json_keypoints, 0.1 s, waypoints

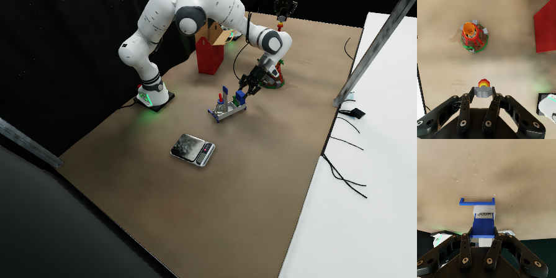R 491 -320 105, -33 -63 -71, 89 -46 -1, 56. L 469 267 299, 0 0 -100, -100 -1 0, 49. Camera 811 -1087 771, -37 48 -80, 84 54 -6
{"right": {"points": [530.7, -244.3, 190.1, 457.6, -302.3, 105.8, 525.2, -336.9, 105.1]}, "left": {"points": [469.5, 266.9, 418.7, 434.9, 266.8, 298.7, 503.8, 267.5, 298.6]}}

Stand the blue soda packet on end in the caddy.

{"right": {"points": [531.0, -244.3, 189.0, 476.1, -311.6, 104.2, 508.1, -327.9, 104.0]}, "left": {"points": [469.3, 267.0, 418.5, 454.9, 267.1, 298.5, 483.4, 267.4, 298.4]}}
